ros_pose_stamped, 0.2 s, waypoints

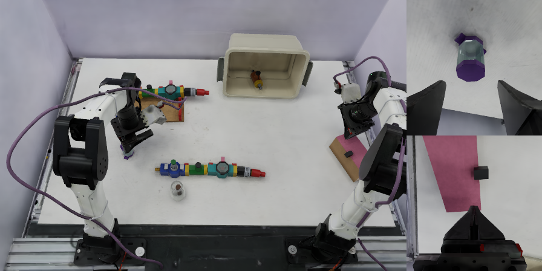R 340 -429 108, 25 7 -97, -28 96 -1, 0. L 332 294 76, 0 0 -100, -86 -50 0, 61. Camera -184 49 954, 52 -1 -85, -1 -100 1
right_pose: {position: {x: 0.3404, y: -0.4288, z: 0.1077}, orientation: {x: -0.139, y: 0.982, z: 0.015, w: 0.131}}
right_gripper: {position: 0.0000}
left_pose: {position: {x: 0.3320, y: 0.2938, z: 0.0755}, orientation: {x: 0.867, y: -0.499, z: -0.001, w: 0.000}}
left_gripper: {position: 0.0613}

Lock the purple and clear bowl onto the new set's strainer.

right_pose: {position: {x: 0.3405, y: -0.4285, z: 0.1078}, orientation: {x: -0.139, y: 0.981, z: 0.016, w: 0.132}}
left_pose: {position: {x: 0.3312, y: 0.2949, z: 0.0631}, orientation: {x: 0.867, y: -0.498, z: -0.001, w: -0.001}}
left_gripper: {position: 0.0618}
